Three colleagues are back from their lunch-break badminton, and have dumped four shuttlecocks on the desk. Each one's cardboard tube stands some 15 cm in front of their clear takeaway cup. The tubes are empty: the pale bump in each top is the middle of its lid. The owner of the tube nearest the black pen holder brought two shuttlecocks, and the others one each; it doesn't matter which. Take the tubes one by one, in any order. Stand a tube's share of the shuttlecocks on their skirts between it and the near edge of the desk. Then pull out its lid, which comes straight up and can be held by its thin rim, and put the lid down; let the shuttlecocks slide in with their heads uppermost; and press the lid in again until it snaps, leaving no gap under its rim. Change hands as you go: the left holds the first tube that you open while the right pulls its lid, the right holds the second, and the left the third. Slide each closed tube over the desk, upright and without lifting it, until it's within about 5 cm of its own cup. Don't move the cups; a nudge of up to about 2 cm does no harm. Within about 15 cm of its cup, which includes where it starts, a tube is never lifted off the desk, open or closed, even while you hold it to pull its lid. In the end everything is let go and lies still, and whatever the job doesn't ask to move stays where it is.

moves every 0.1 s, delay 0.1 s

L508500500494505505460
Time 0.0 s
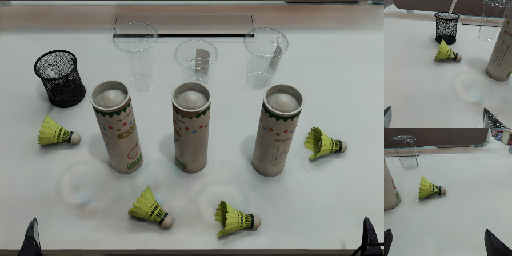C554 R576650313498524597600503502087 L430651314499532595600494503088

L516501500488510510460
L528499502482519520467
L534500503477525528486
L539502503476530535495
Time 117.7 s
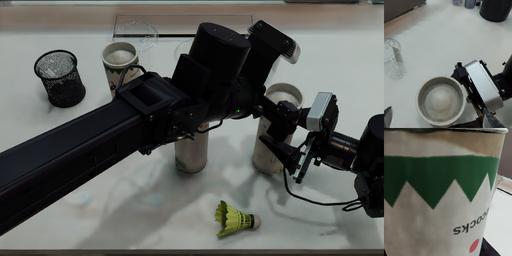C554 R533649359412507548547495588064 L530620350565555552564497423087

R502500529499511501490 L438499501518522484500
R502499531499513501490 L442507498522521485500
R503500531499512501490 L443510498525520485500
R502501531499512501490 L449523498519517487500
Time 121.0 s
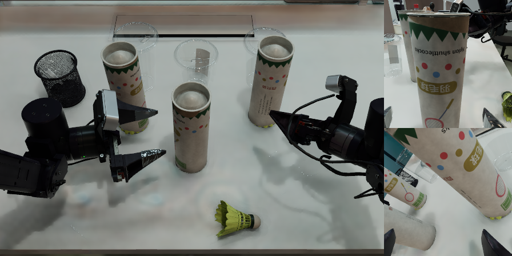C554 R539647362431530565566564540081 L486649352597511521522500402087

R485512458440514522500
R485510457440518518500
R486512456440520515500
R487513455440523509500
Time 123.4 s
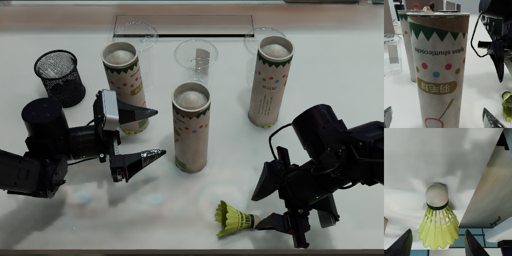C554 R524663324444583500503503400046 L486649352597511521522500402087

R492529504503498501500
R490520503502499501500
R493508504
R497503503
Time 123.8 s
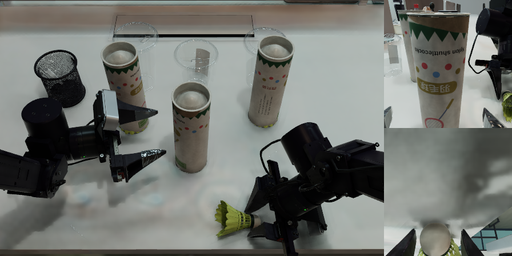C554 R522673324444583500505503400042 L486649352597511521522500402087

R500502502
R500502501
R500502501
R501502501
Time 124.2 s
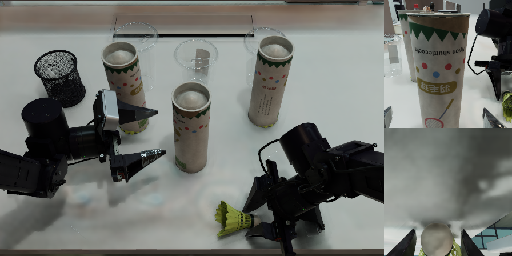C554 R521673324443582500505504400042 L486649352597511521522500402087

hold
hold
hold
R501501500501500500460
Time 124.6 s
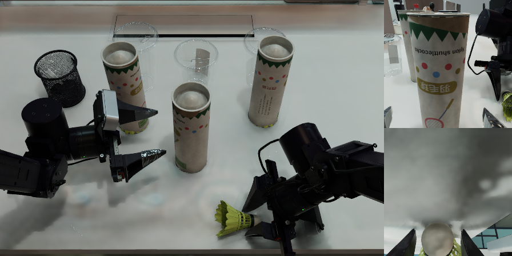C554 R521673324442582500505504400042 L486649352597511521522500402087

R501501500501500500460
R502501501501500499473
R502501501500500498485
R502501501500500498485
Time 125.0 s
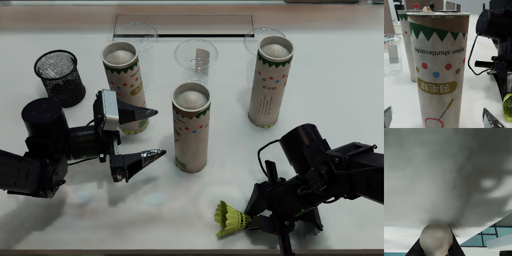C554 R521673324441581500505504400016 L486649352597511521522500402087

R502501501500500498485
R500492501503498498490
R499483501506496498490
R492477505519487494490
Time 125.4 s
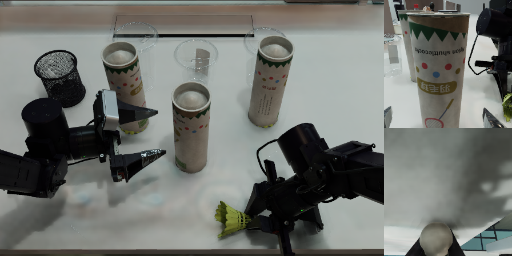C554 R521673324443582501506505400016 L486649352597511521522500402087

R482473508531477493490
R475473511540470490490
R475475513544469487490
R473476514545469483490
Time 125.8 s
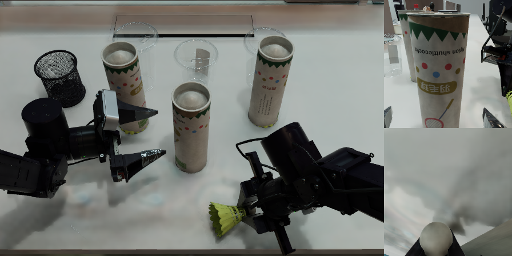C554 R518667325454587518531534411016 L486649352597511521522500402087

R472476515546469481490
R472477516546472478490
R472477516546474476490
R471478516545478472490
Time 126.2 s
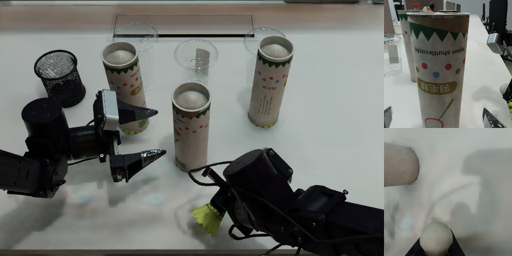C554 R510663328465579550571557458016 L486649352597511521522500402087

R471481516544482468490
R471485514541489465490
R472486513540494465490
R477493510530498473490
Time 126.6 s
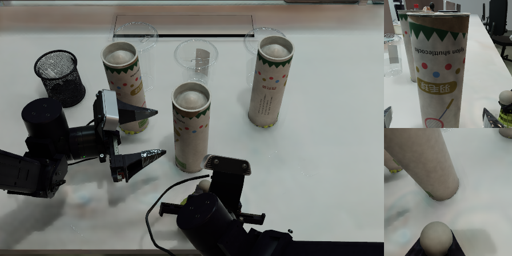C554 R501662333483552584597523506016 L486649352597511521522500402087

R482497508522501482490
R487500506512500493490
R491502503505499500490
R491498502502497504490
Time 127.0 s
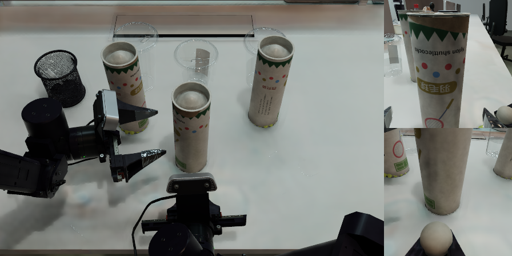C554 R498665336495533594600496507016 L486649352597511521522500402087

R492497501501497504490
R492495501501497504490
R492496500500497504490
R492497500500497504490
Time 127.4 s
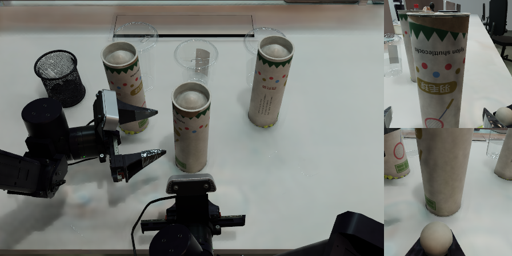C554 R497665336495532595600497507016 L486649352597511521522500402087

R493497500500497504490
R493497500500497503490
R495498500
R497498500
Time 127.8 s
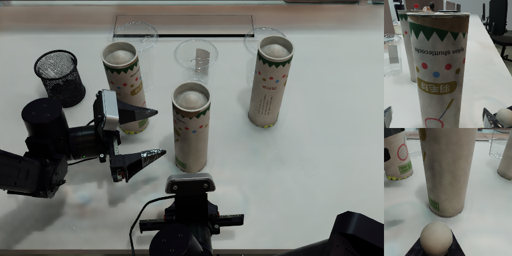C554 R496665336493532595600499508016 L486649352597511521522500402087

R498498500
R498498500
R499498500
R499498500
hold
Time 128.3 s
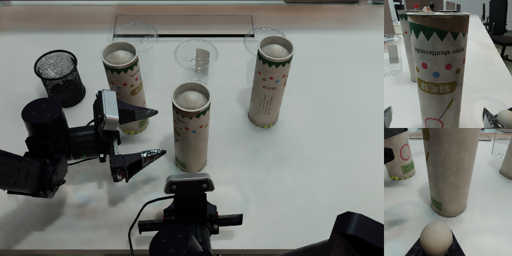C554 R496665336491532594600499509016 L486649352597511521522500402087

hold
hold
R500500500500500500540 L510500502
R500500500500500500540 L520500504
R500496492500500500540 L530500506
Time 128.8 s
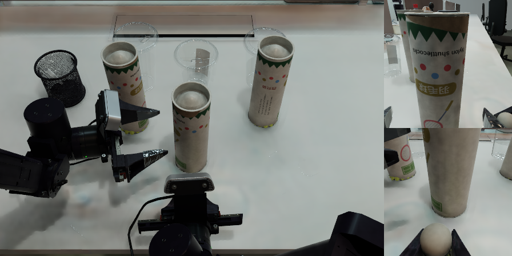C554 R496664336491532594600499509033 L488649352597511521521500402087

R501493485500500500540 L532500508
R505478480497498497527 L530500508
R510466480494495494513 L525500508
R512451498490489492500 L514501506
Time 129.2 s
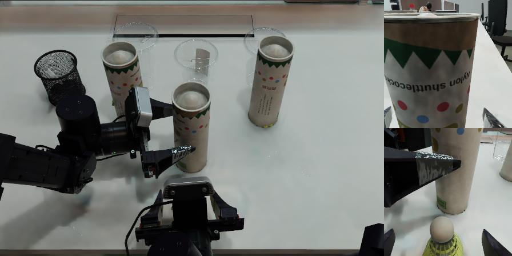C554 R495660331489532594599500512082 L499650354597511520520501402087

R512449514486483490500 L504501503
R514448527486479490500
R513450528487476492500 L499500502
R510456529489474494500 L499500502
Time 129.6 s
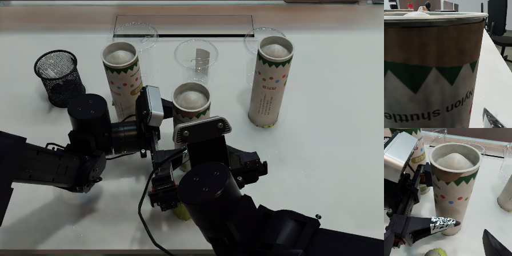C554 R499636335475544587596498529084 L503650354597511520520501402087

R508458530491473496500 L499500502
R502475525494477498500
R497491520496482498500
R495506508496489498500
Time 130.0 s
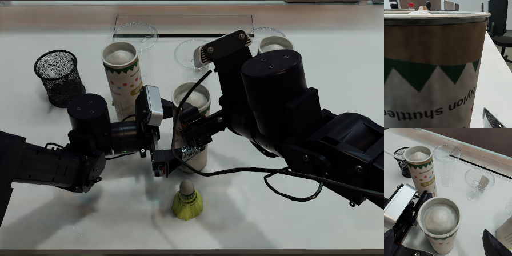C554 R504616348453551573584499554084 L503650355597511520520500402087

R497505502498495498500
R498503500
R499502500
R499503500
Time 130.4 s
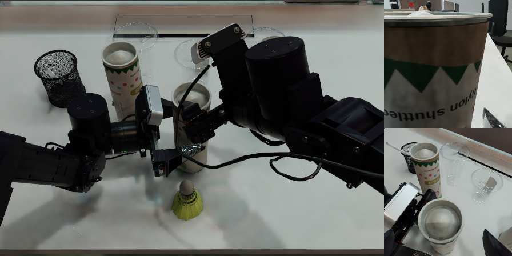C554 R503617350448553567579499562084 L503650355597511520520500402087

R499503500
R499503501
hold
hold
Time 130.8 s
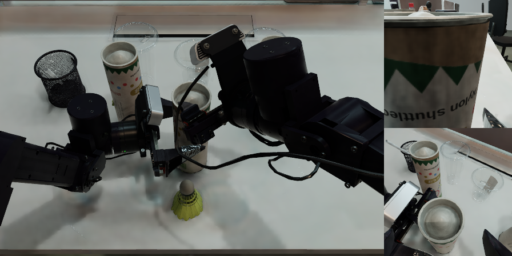C554 R503618350448554566579499562084 L503650355597511520520500402087

hold
hold
R497508505 L500500500500500500460
R493515510 L500500500500500500460
R488522516 L500500500500500500460
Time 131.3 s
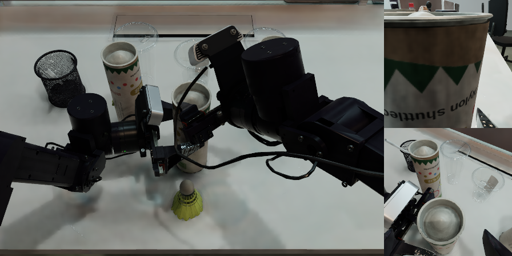C554 R503619350449554566579499562084 L503650355597511520520500402075

R486524518 L500500499500500500460
R489518516 L500500499500500500460
R491510513 L500500499500500500460
R495500508502500502500
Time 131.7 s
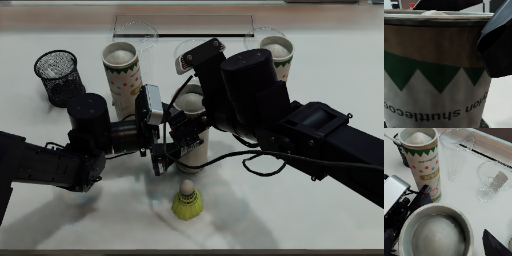C554 R498629356449556565579499562084 L503650355597511521521500402065

R498497504
R499497501
R499497501
R499497501
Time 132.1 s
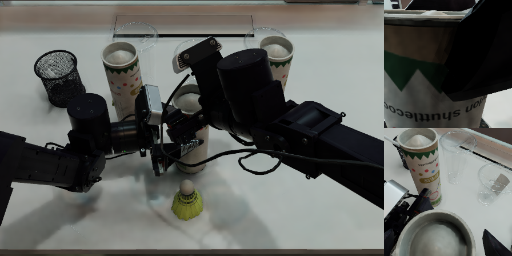C554 R497629357449555566578499562084 L503650355597511521521500402065

R500498501
R500498501
hold
hold
hold
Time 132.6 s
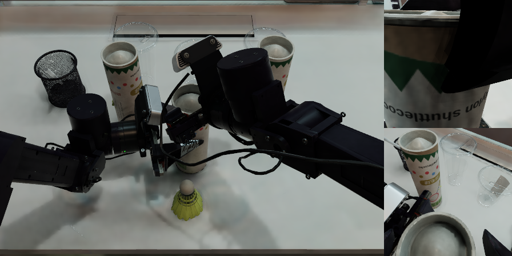C554 R497629358448554566578499562084 L503650355597511521521500402065

R500500498500500500476
R501500496500500500476 L500501500
R502500497500500500486
R502500499500500500495 L500502500
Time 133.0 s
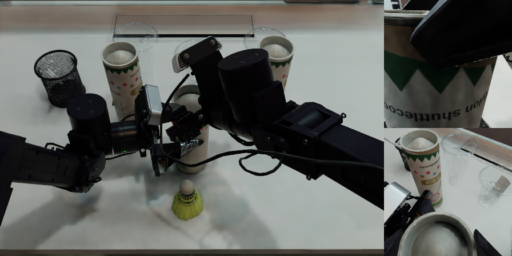C554 R496629357448554566578499563065 L503650355597511521521500402065

R502499499500500500495 L500502500
R501497499500500500495
R501495499500500500505
R501494499
R501494499 L500501501
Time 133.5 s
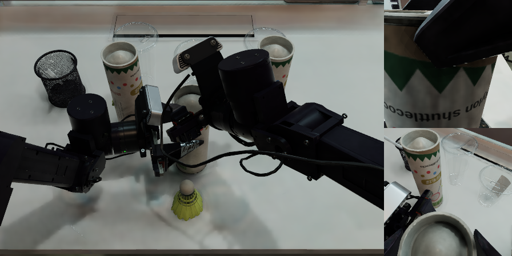C554 R497629357448554566578499563065 L503650355597511521521500402065

R501493500 L500500501
R501493500
R500493500
R500493500
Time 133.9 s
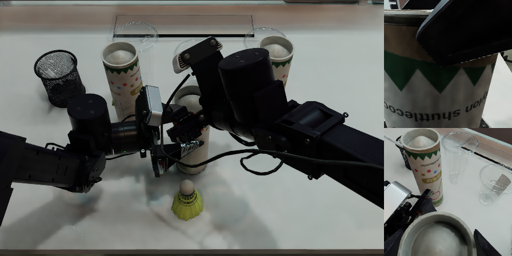C554 R497629357448555565578500563065 L503650354597511520520500402065

R501493501
R501494501
R500494501
R500495501 L499500502
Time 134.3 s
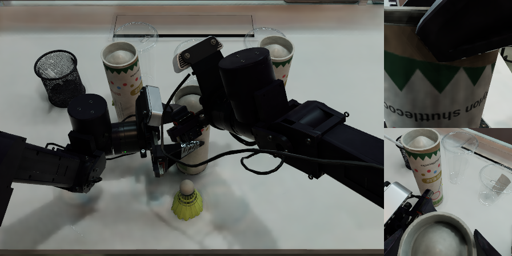C554 R497628357448555565578500563065 L503650354597511520520500402065

R500496500 L499500502
R500504500
R500506500
R500505499
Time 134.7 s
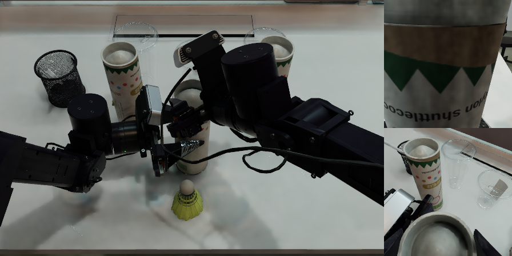C554 R497625357447553566578500563065 L503650355597511520521499402065

R500505499
R500505500
R500505500
R500504499
R500502499
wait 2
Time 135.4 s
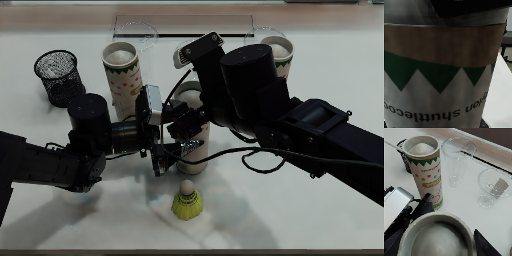C554 R497626357447553566578500563065 L503650355597511520520499402065

R501496500
R501491500
R502482499
R502475499
R520476490501504502500
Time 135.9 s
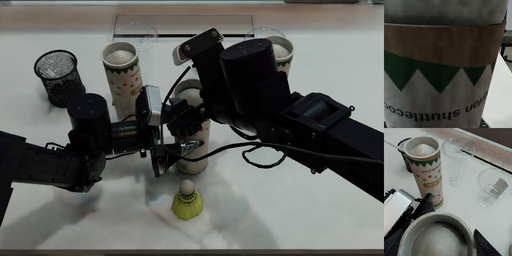C554 R497624357448555565578500563065 L503650355597511520520500402065

R537479482502507505500 L502499498
R548501479503509505500 L502500497
R548520480504509505500 L502500497
R532543488503506502500 L502499498
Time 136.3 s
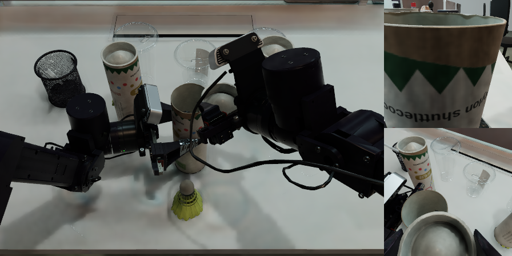C554 R511623349451553569582502557065 L503650355597511521522499402065

R517550496503504501500 L501499498
R505556502503501500500
R500559504502500499500
R497558506
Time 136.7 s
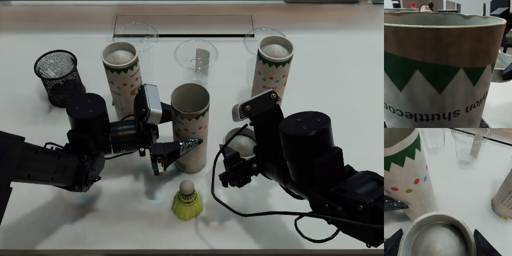C554 R518643346454554570585502553065 L503650355597511521522499402065

R495556506503499499500
R495543506504499500500
R496532506504499501500
R497517506504499502500
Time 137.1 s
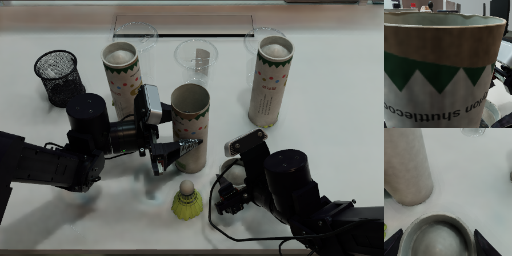C554 R518668346456557569584500554065 L503650355597511521521500402065

R497510504503499502500
R498501503503500501500
R498498502
R498497502
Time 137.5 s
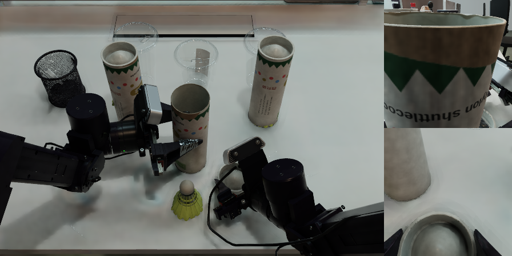C554 R517674347455555570584500554065 L503650355597511521521500402065

R499497502
R500497503
R500497503
R499497502
R499498501
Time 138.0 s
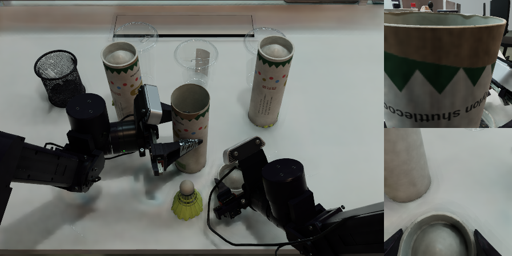C554 R517674347455555570584500554065 L503650355597511521522500402065

R500498501
hold
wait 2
R500499500500500500515
R500498500500500500515
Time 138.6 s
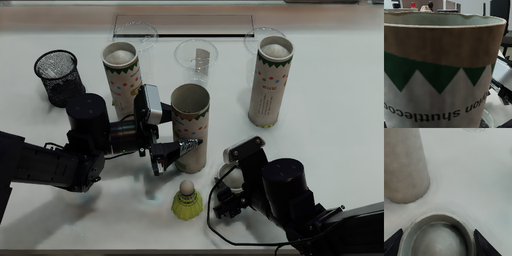C554 R517674347455554571584499554067 L503650355597511521522500402065

R502490497500500500510
R503482494
R495470481499496500500
R487465469498492499500
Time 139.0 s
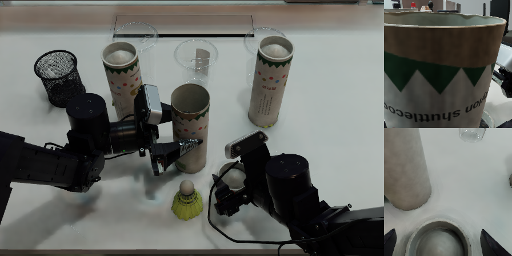C554 R517667346454553572584499554079 L503650355597511521522500402065

R471468459498487499500
R462477455497485499500
R464491465497487498500
R471497479498491499500
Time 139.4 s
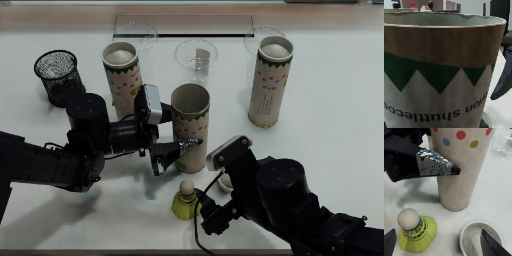C554 R506655332443553563574499567079 L503650355597511521522500402065

R486503491498496499500
R496504496
R500503498
R500503499
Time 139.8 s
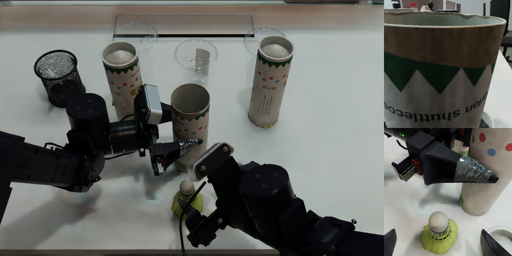C554 R501654329440553560570499571079 L503650355597511521522500402065

R500503499
R500503499
hold
hold
hold
